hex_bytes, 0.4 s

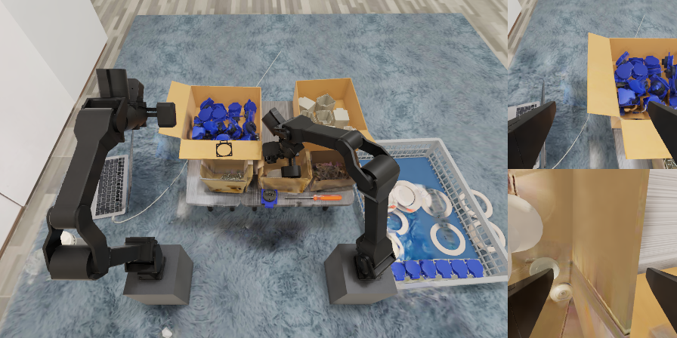R 121 785 568, 10 93 35, -5 -34 94, 86. L -292 545 547, 1 64 77, 100 1 -2, 86. Camera 822, 0 84 55, 100 0 0

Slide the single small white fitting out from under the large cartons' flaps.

7BE7E27FD851777803012800800800800800800000
